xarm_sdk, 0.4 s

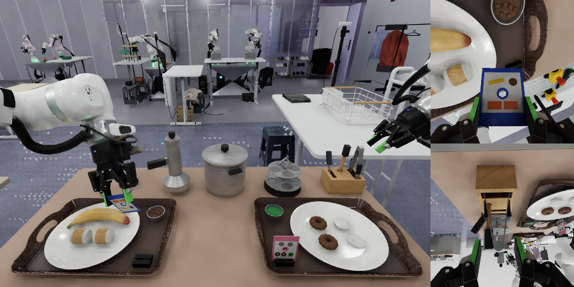R 654 -564 182, 0 68 -74, -100 2 1, 52. L 393 260 144, -40 -23 -89, -18 -93 32, 64. Camera -102 -24 555, 90 3 -43, 3 -100 -2
right.set_servo_cartesian([653.9, -564.0, 181.5, 179.1, 42.6, -91.6])
right.set_gripper_position(497)
left.set_servo_cartesian([393.3, 259.5, 144.2, 160.4, 19.2, -17.7])
left.set_gripper_position(613)

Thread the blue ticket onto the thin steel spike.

right.set_servo_cartesian([653.8, -564.1, 181.4, 179.1, 42.6, -91.6])
left.set_servo_cartesian([484.7, 344.7, 156.9, 155.9, -10.1, -28.3])
left.set_gripper_position(228)
